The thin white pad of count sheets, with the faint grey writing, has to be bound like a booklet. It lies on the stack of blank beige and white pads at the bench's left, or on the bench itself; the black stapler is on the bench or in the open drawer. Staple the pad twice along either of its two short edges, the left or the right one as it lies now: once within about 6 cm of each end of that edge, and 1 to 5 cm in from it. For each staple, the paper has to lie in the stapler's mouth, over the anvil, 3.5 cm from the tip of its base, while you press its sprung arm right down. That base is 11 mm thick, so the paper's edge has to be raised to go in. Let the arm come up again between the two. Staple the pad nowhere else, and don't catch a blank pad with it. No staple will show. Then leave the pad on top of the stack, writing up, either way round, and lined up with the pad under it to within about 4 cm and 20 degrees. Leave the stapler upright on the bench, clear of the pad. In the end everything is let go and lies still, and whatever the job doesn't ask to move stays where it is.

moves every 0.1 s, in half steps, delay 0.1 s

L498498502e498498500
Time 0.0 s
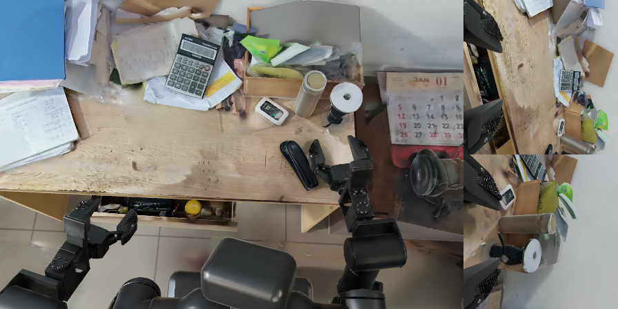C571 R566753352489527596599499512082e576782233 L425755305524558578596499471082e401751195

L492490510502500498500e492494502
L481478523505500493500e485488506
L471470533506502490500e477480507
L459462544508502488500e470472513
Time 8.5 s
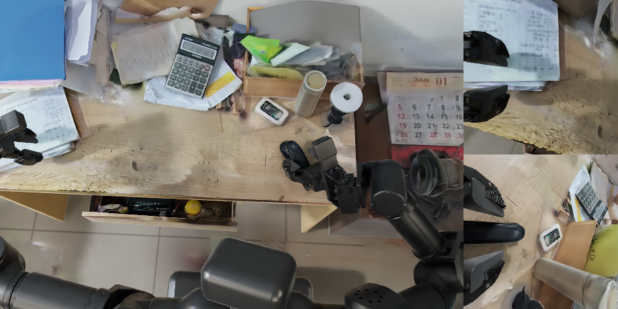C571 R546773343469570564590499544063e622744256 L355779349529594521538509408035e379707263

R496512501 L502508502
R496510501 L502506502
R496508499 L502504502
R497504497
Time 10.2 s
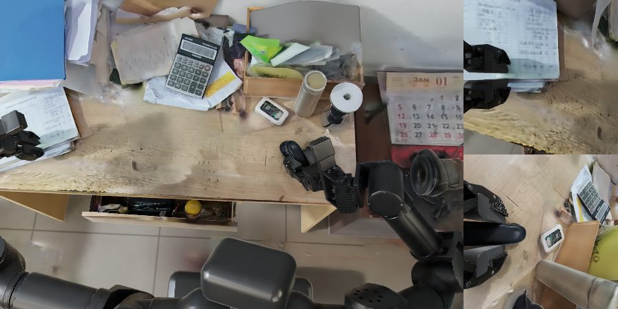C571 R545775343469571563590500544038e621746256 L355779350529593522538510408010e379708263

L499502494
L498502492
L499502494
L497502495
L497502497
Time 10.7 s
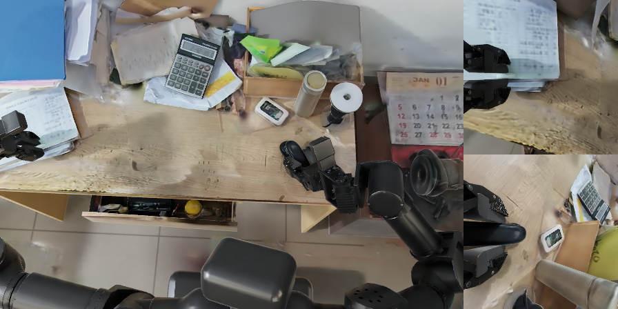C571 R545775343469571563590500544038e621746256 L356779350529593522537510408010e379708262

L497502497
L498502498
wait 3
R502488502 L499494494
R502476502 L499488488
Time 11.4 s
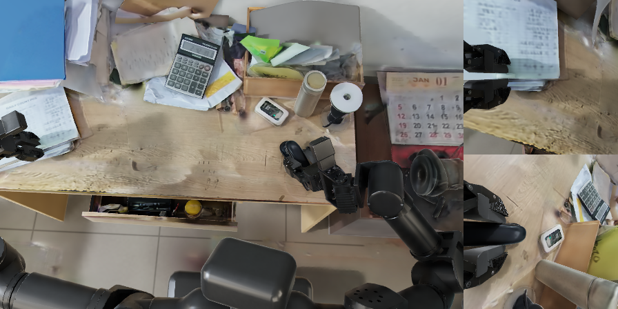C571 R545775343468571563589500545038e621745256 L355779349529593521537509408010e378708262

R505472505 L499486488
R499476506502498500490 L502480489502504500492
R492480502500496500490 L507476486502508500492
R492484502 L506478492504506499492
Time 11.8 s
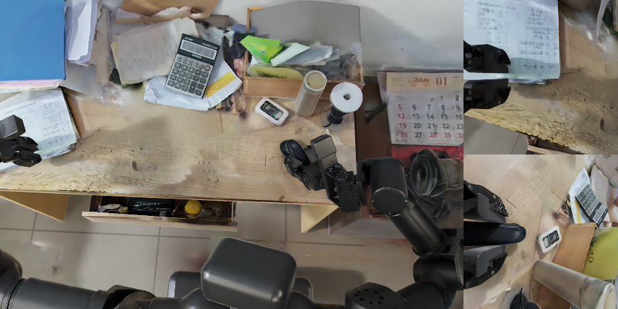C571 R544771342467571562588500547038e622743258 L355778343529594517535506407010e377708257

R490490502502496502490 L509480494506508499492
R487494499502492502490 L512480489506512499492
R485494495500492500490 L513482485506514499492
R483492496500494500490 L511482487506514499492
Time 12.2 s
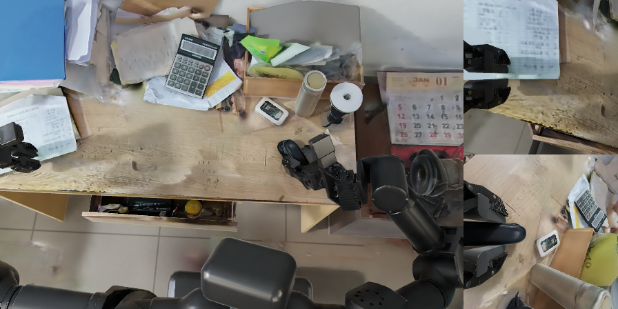C571 R542770342465571560586500550038e621743259 L356777339530594516529507405010e376708254

R481494498502492502490 L511482487506514499492
R483496498502492502490 L511482487506514499492
R481496496500492502490e502488508 L511482485504514499492
R479496497500492500490e504486509 L511484487504514501492
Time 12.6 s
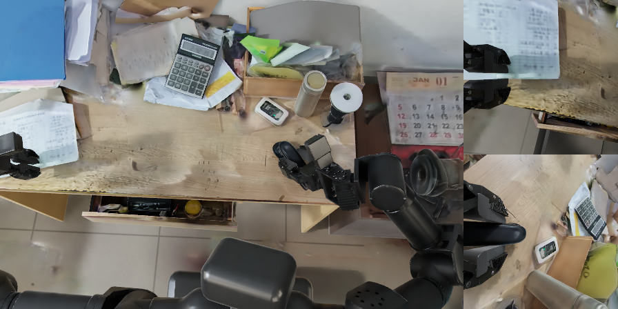C571 R538770340460571558583501556038e620743261 L357776333532594512520506402010e375709250

R483494498502492500490 L514484489506514501492
R481494496502490500490 L515482486506514499492
R478496495502490500490 L515482486506514499492
R481494498502492502490 L512484491506512499492
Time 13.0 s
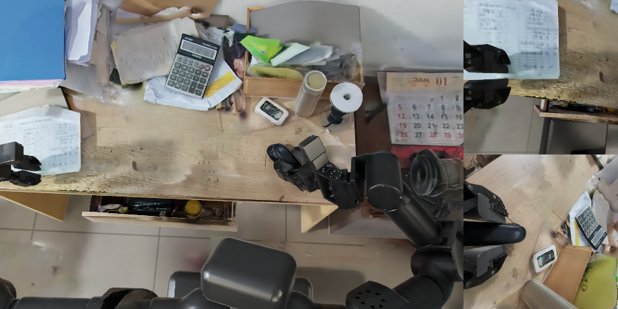C571 R535770339458571556579500561038e620742263 L360776328533594510510507401010e374710246

R481496496500492502490e504488507 L517484494506510499492
R476494495500490502490e502484510 L521484493506510499492
R476496495502490500490 L525484492506512499492
R485496497502494500490 L516484498504508499492
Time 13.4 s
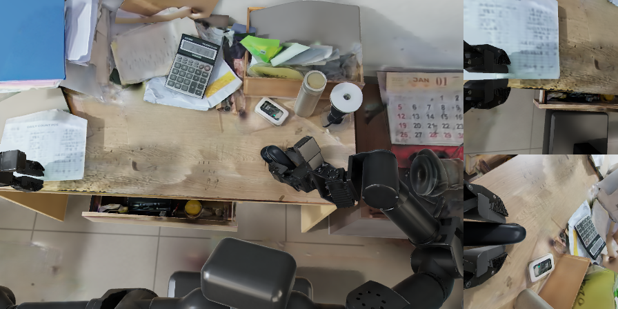C571 R531771338454571553575500566038e620741264 L363775324534594507503507400010e374711242

R483496496500492502490 L519486502504506499492
R478494495502490500490 L525486502506506501492
R474494496502490500490e501484512 L531486501506506501492
R481494498500492502490e506480507 L522486505506504499492
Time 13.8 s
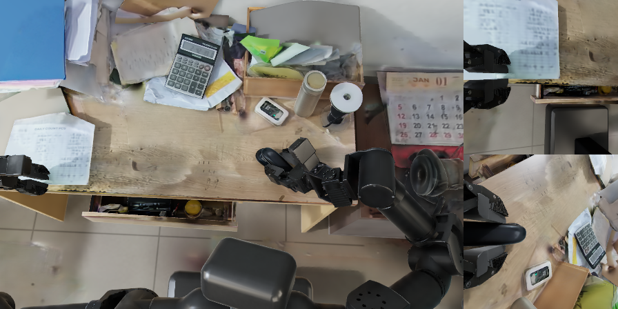C571 R526771337450571549571500571038e619740266 L367775321534594506499507400010e373712239

R487496499502494500490 L523486509
R485496497502492500490 L528486508
R478496495500490502490 L533486509504502499492
R478494495500492502490 L529486510
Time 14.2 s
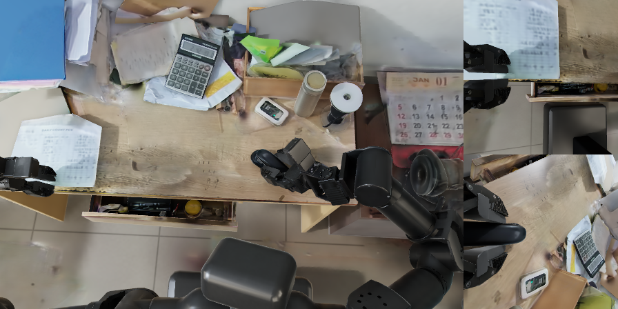C571 R524771336448571547567500575038e619739268 L372775321534594505498506400010e373713236

R481494496502492502490e502486508 L529488510506502501492
R481496496502492502490e504482509 L529488510506502501492
R483496496502492500490 L531488509
R480496494500492500490 L529488512
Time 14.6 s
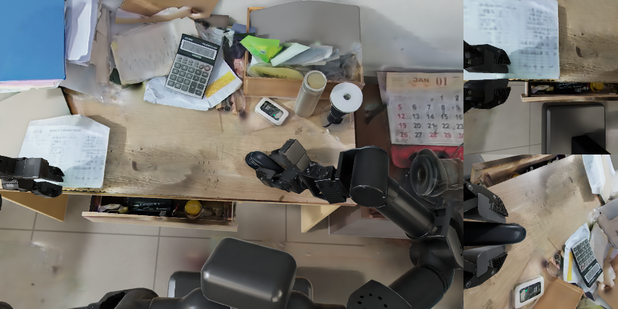C571 R520771334445571544562500578038e618737269 L378775320534594505497507400010e373714234

R479494497500492500490 L531488509
R479496499502490502490 L531488509506502499492
R481496498502490502490e500488508 L531488509
R482496494500492500490e500484510 L528488508
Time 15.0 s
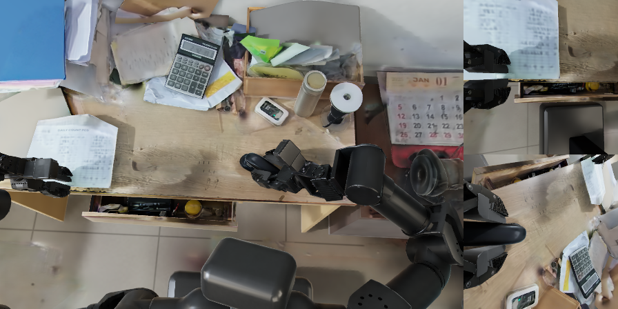C571 R516771333442571540556500583038e616737272 L384775320535594506497507400010e373714232

R480496494500492500490 L530488507e500490498
R479494497500492502490 L531490509504502499492e500488498
R479496497500492502490 L532490507
R481496498502492500490 L532490507
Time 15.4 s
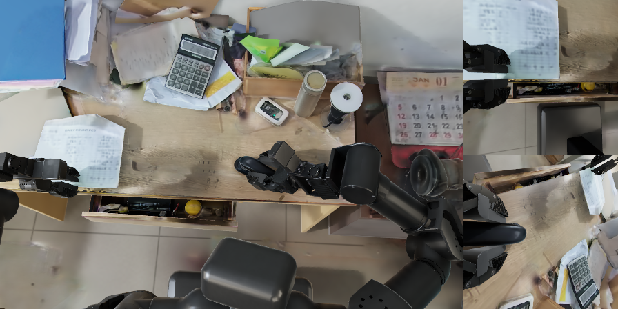C571 R512771332439571536551500586038e615735274 L390775320534594505496507400010e373713231

R481496498502492500490e498486511 L533488509
R481496496500492502490e500484510 L530490507504502499492
R483496498500492502490 L532490507
R483498498500492500490 L530490507
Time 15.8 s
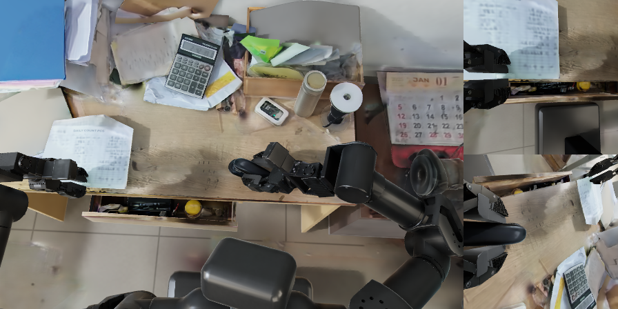C571 R509771330437571532546501589038e614734276 L395775320534594505495507400010e373713231

R481496498502492500490 L530490507
R479494497502492502490 L532490507504502499492
R481496496500492502490 L534490506
R481496496500490502490 L532490507
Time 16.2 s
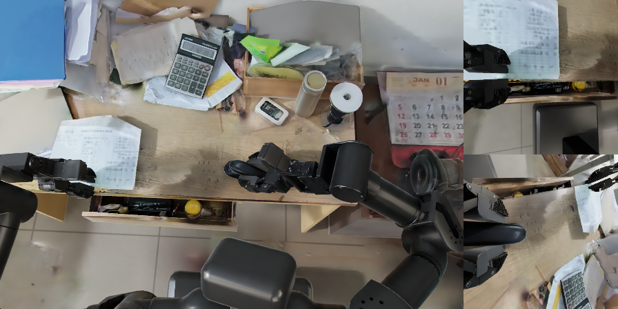C571 R505772329436571528541501591038e613734278 L400776320534594505495507400010e373713231

R479494499502492502490 L533490509504502499492
R479494497500492500490 L533490509
R478496495500490500490e493484514 L535490508504504499492
R482496500502492502490e496484511 L532492507
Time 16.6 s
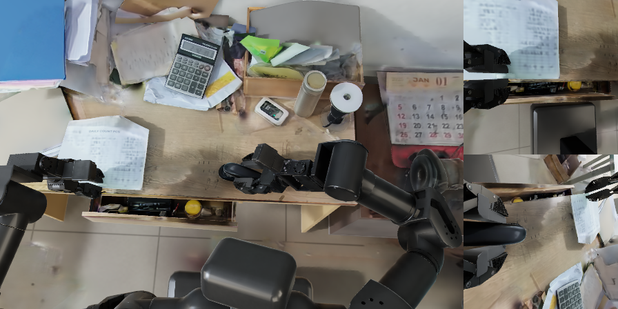C571 R501772328434571524534501594038e611734280 L406776319534594505494507400010e373713231

R481496498502492502490 L532492507
R483496498500492500490 L534492506
R479494497500492502490 L535492508
R481496498502492502490 L532494507504504499492
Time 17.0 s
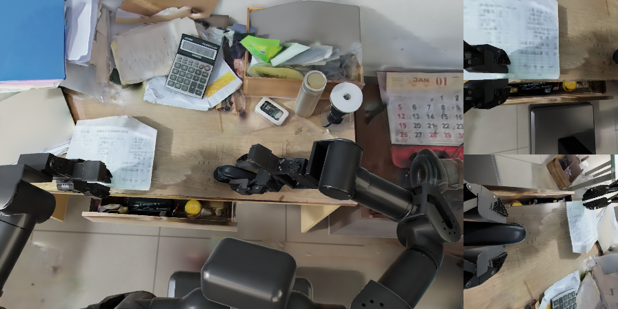C571 R498772327433571520529500596038e609732282 L412776320534594505494507400010e373713233

R481496496500492500490 L532494507
R479494497500492500490 L534494506
R479496499502492502490 L536494506
R481496496500492502490 L534494506
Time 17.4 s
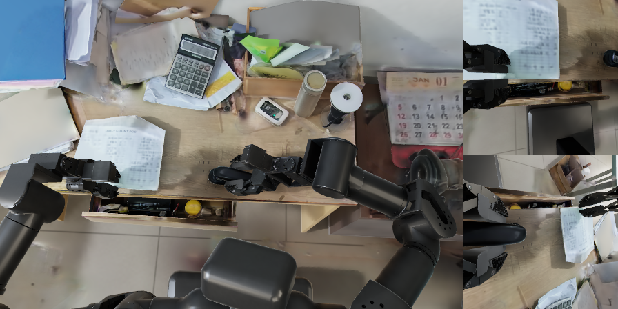C571 R494772325432571516522500597038e607732284 L418776320534594505493508401010e373712234

R480496494500492502490 L532494507504504499492
R479496499502492502490 L532494507
R479498497500492502490 L534494506
R481496496500492502490 L534494506
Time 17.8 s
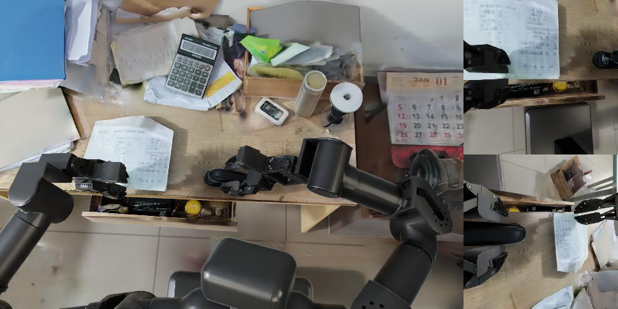C571 R491772324431571512517500598038e605732285 L423777320534594505492508401010e373712236

R488494501 L522494505502504500492
R490498502500496500490 L520494506
R490500500 L522494507
R490500500502496502490 L524492507
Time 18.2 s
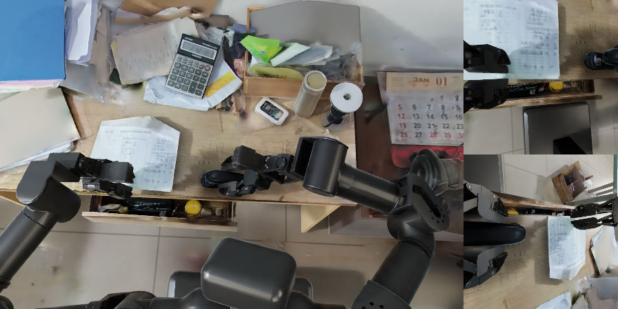C571 R489773324431571509514501599038e604731286 L427777320534594504490508401010e373711238

R492500500 L524492507
R491500498 L522494507
R492500500500498500490 L520494506
R492500500 L516492507
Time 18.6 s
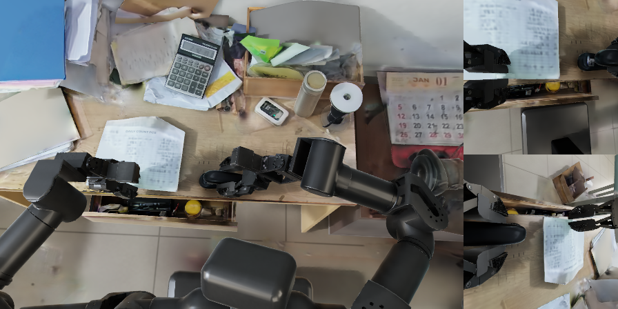C571 R488774323430571509513500599038e603732287 L430778320534594504490508401010e373711240

R496498501 L516492507504504499492
R498496502 L516492507
R498496502 L516494507
R498496502 L516494507
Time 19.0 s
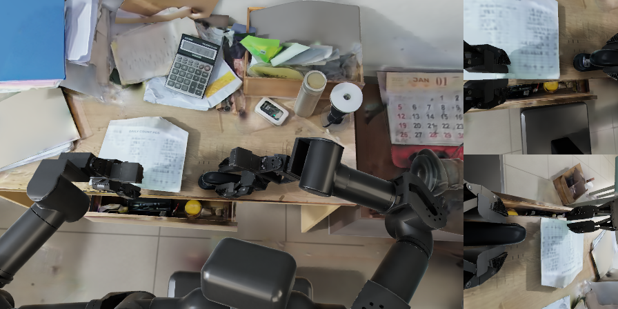C571 R488774323430571508512501599038e603732287 L432778320534594504489508401010e374711241

R498494502 L516492507
R498496502 L516492507
R498496502 L514492507
L513492505
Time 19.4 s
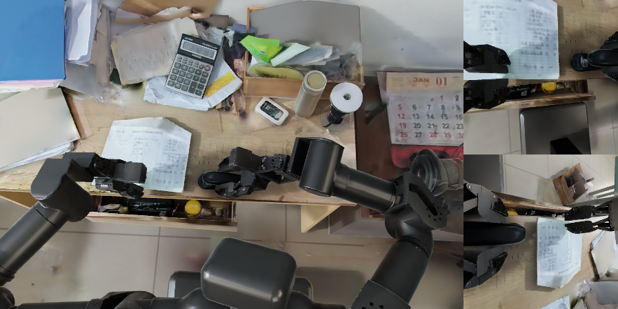C571 R487774323430571508512500599038e603732287 L434778320534594504489508401009e374710242

L515492505
L516492507
L516492507
L514494507
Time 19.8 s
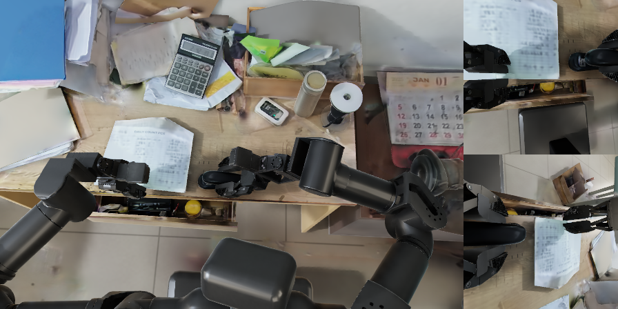C571 R487774324430571509512500599038e603731287 L436778320534594504489508401009e374710243

L512492506
L508492506
L506492507
L506492507
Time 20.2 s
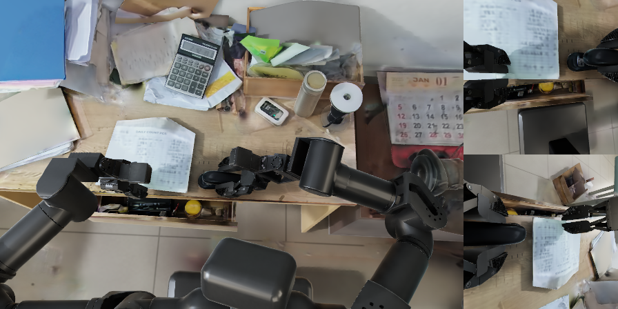C571 R487773324430571509512500599038e603731287 L437778320534594504489508401009e374710244

L506492507
L506492507
L503492505
L503494503
L503496503
hold
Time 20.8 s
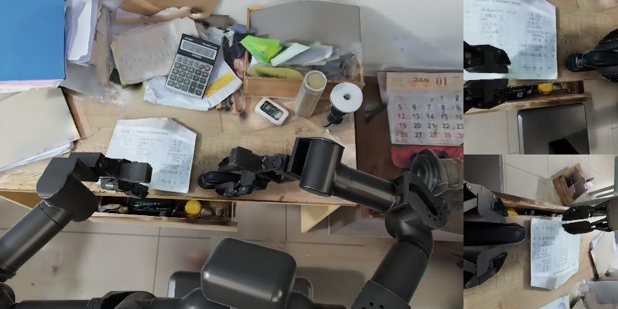C571 R487773324430571509512500599038e603731287 L437778320535594504489509401009e374710244

hold
hold
hold
L500504500
L500508500
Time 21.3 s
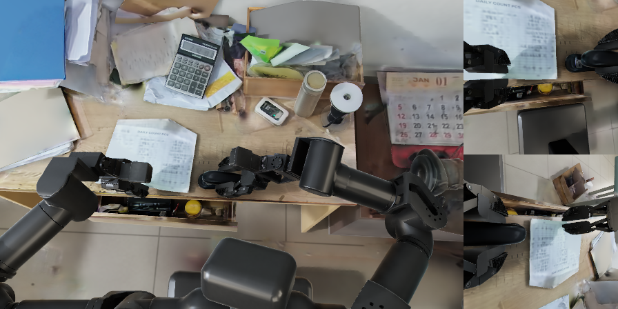C571 R487773324430571509512500599038e603731287 L438777321535594505489509401009e374710244

L500510498
L499512496
L499512496
L500512498
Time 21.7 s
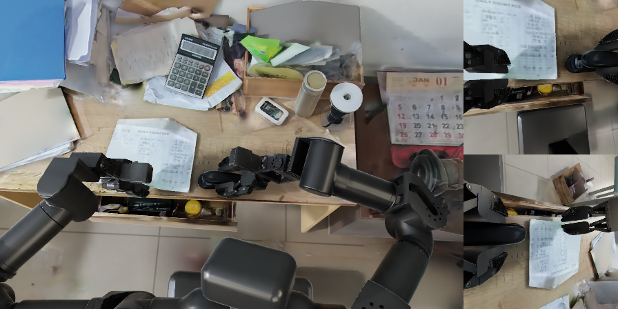C571 R487773324430571509512500599038e603731287 L438779321535594505489510401009e374710244

L498514498
L498514498
L497514497
L499512496
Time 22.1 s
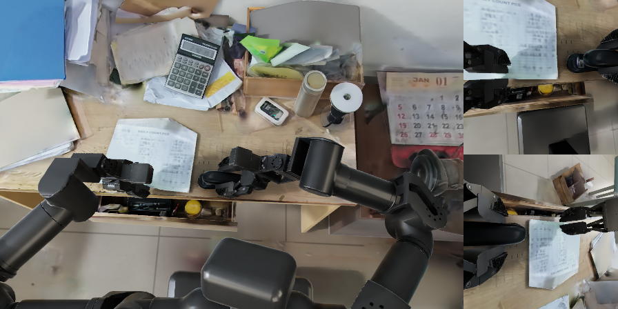C571 R487773324430571509512500599038e603731287 L438780321535594505489510401009e374710245

L499508496
L497506497
L498506498
L500506498
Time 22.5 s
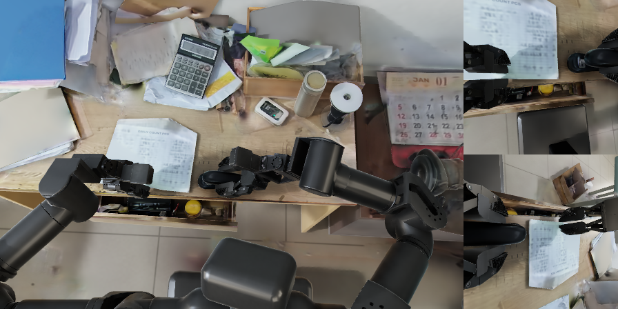C571 R487773324430571509512500599038e603731287 L438781321535594505489510401009e374710245

L500504498
hold
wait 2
L500500500500502500526
L500500502500502500526
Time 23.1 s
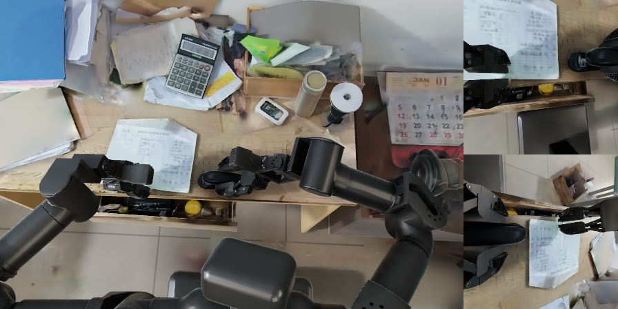C571 R487773324430571509512500599038e603731287 L438781321535594505488510401018e374710245

L498498502498500500522
L500498502498500500510
L501498504
L501500504
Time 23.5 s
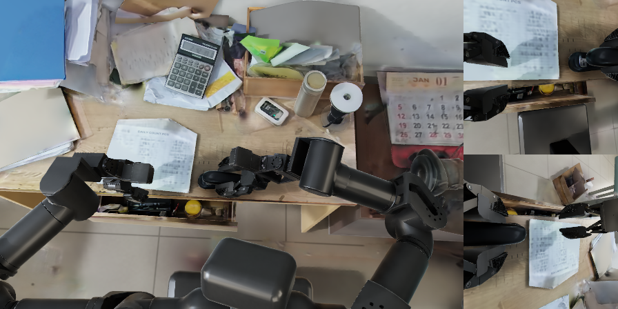C571 R487773324430571509512500599038e603731287 L438782321534594504488509401034e374710246

L501504504
L500506502
L500506500
L500506502
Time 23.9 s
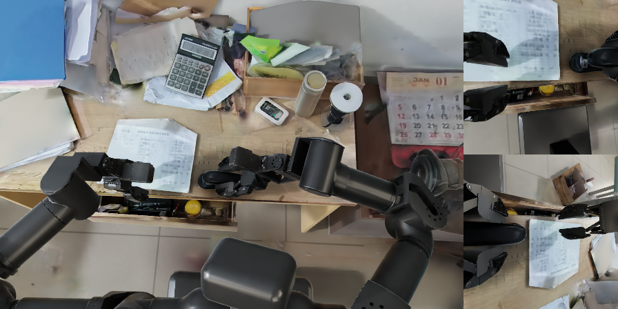C571 R487773324430571509512500599038e603731287 L438782321534594504488508401034e374710246

L502508502
L502508502
L500508500
L500506500
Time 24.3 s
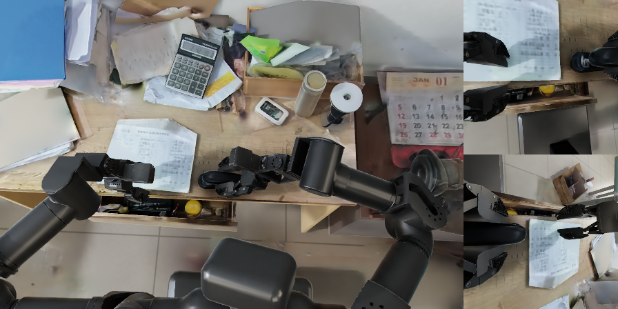C571 R487773324430571509512500599038e603731287 L438784321535594504488508401034e374710246

L500506500
L500504500
L500504500
L500504500
L500504500
L500504500
L500504500
L500504500
L500504500
L500504500
L500504500
L500504500
L500504500
L500504500500500500466
L500504500500500500466
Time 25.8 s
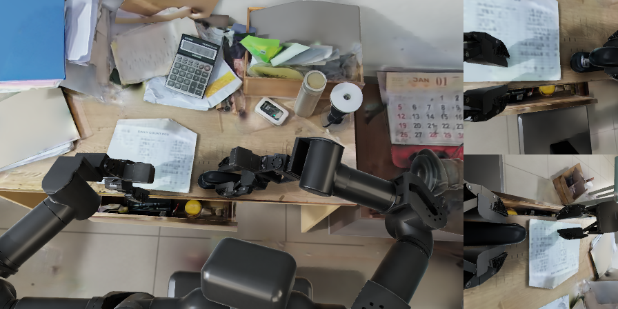C571 R487773324430571509512500599038e603731287 L438784322535594505488510401026e374710246

L499506494498500498475
L497504495500498498483
L497504497500498500487
L497506497498500500488
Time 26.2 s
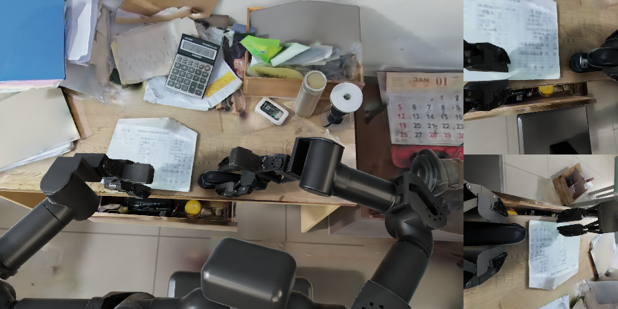C571 R487773324430571509512500599038e603731287 L438783321535593505488510401012e374710246

L498506498498500500490
L498506500498500500491
L498506500500498500492
L498506500500498500492
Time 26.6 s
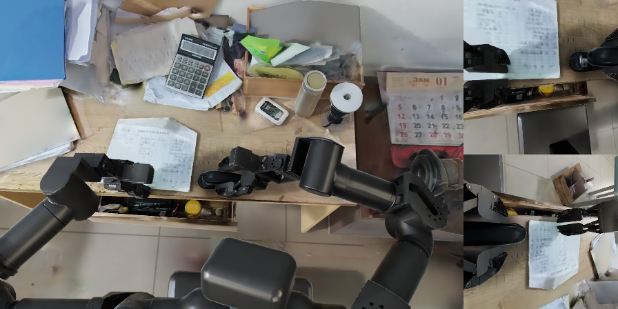C571 R487773324430571509512500599038e603731287 L438783321535593504488509401010e374710245

L498506500
L498506500
L498506500
L498506500
L498506500
L498506500
L498506500
L498506500
L498506500
L498506500
L498506500
L498506500
L498506500
L498498498
L497490497
L497482497
L500476498
L502474502
L502474500
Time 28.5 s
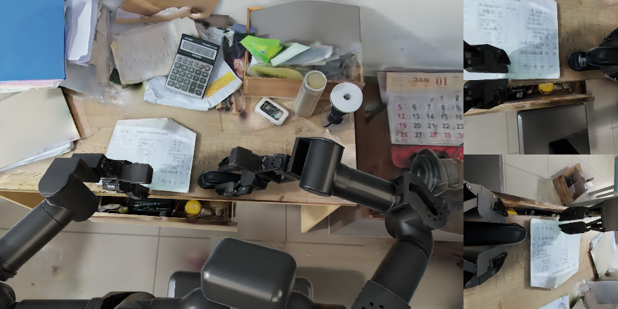C571 R487773324430571509512500599038e603731287 L437780320535594504489508401010e374710244

L500482502
L501490504
L500494502
L500494502
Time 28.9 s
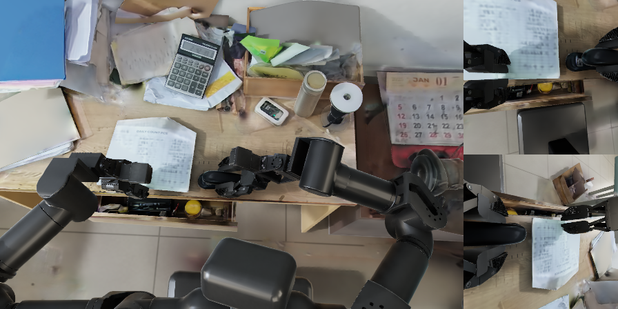C571 R487773324430571509512500599038e603731287 L438778320535594504489508401010e374710244

L500494502
L501496504
L500496502
hold
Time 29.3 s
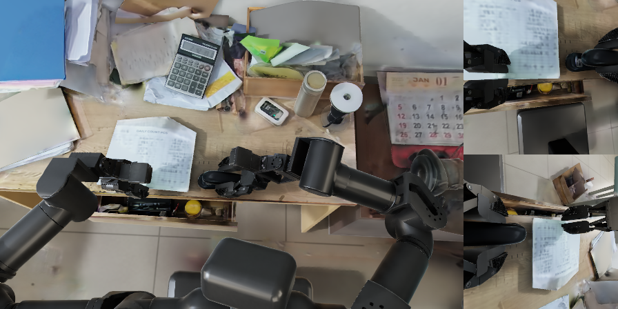C571 R487773324430571509512500599038e602732288 L438778320535593504489509401010e374710244

hold
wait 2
R477504499500498500490
R454510498
R449510499
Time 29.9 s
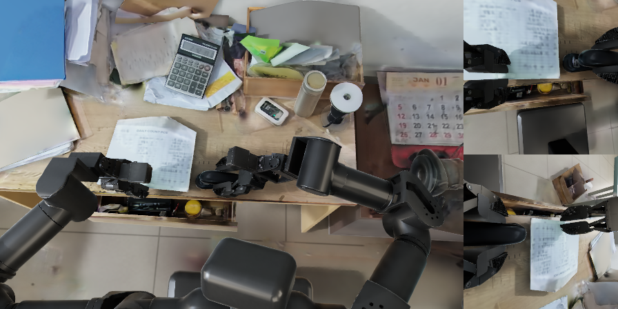C571 R482774323430571508511500599038e599732289 L438778320535593504489509401010e374710244

R456508504
R476504503
R480502503
R477504505
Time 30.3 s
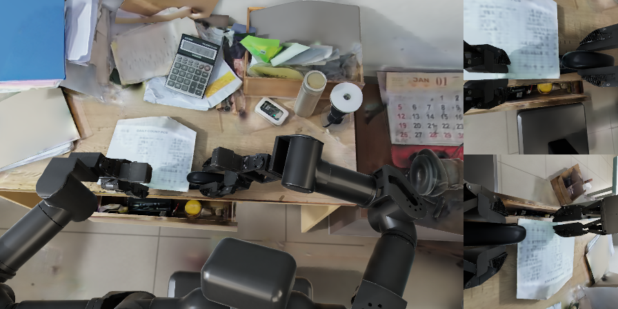C571 R475774324430571508511500599038e592734293 L438778320535593504489509401010e374710244

R472502502
R486504501
R490504502
R488504503
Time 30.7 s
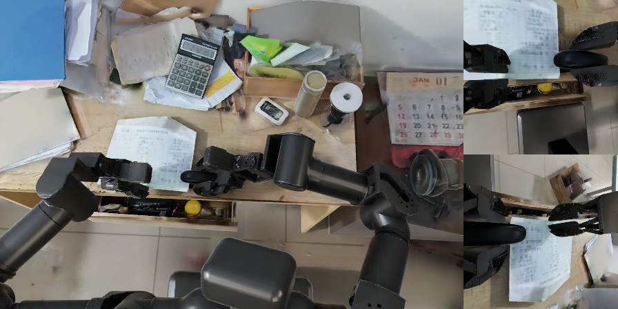C571 R471775324430571508511500599038e588734294 L438778320535593504489509401010e374710244

R486502501
R488502503
R488502503
R486504503
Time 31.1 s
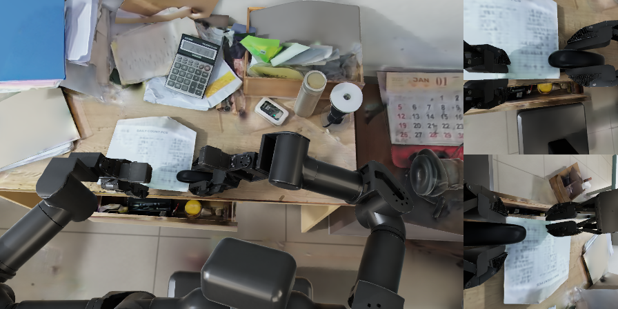C571 R468774325430571508511500599038e586734295 L438778320535593504489509401010e374710244

R492504502
hold
hold
hold
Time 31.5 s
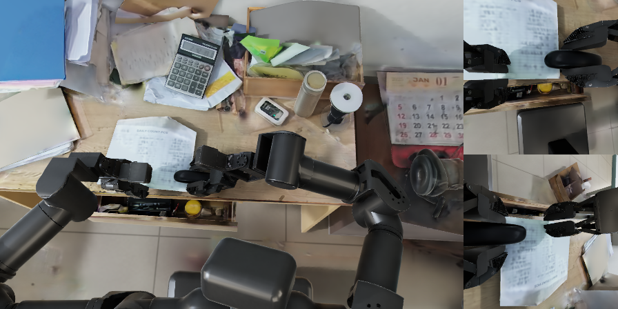C571 R467775325430571508511500599038e584734296 L438778320535593504489509401010e374710244

hold
R502506500500498498490 L500504500
R502508500499500496490 L500508500
R502506500 L500510500
R500508498499500494490 L500510498
R500512500500500490490 L500510498
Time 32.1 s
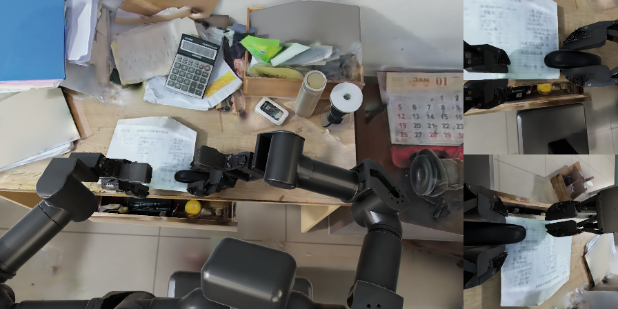C571 R467776325432573508511500599038e583733296 L438778320535593505489509401010e374710244

R500512500499500488490 L500508500
R502512500497500488490e483472514 L500508500
R502510500498500492490e492470512 L498508500
R502510502500500492490 L500506498
